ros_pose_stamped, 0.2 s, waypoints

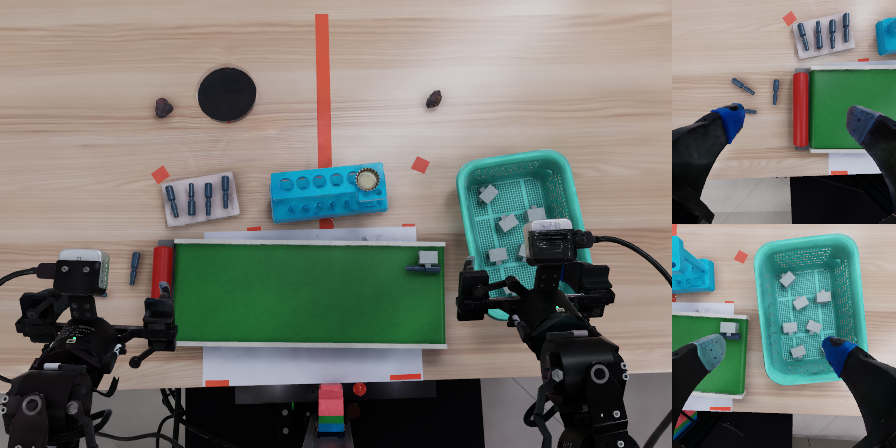R 226 -216 138, 58 3 -81, 2 -100 -2, 92. L 209 243 135, 58 -4 -81, -7 -100 0, 92. Camera 159 3 856, 16 -2 -99, -3 -100 1
right_pose: {position: {x: 0.2257, y: -0.2165, z: 0.1382}, orientation: {x: -0.952, y: -0.007, z: -0.306, w: 0.011}}
right_gripper: {position: 0.0918}
left_pose: {position: {x: 0.2092, y: 0.2429, z: 0.1351}, orientation: {x: 0.952, y: -0.034, z: 0.304, w: 0.011}}
left_gripper: {position: 0.0918}

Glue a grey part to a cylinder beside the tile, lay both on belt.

right_pose: {position: {x: 0.2300, y: -0.2215, z: 0.1353}, orientation: {x: -0.957, y: 0.008, z: -0.290, w: 0.002}}
left_pose: {position: {x: 0.2123, y: 0.2518, z: 0.1323}, orientation: {x: 0.957, y: -0.018, z: 0.290, w: 0.005}}
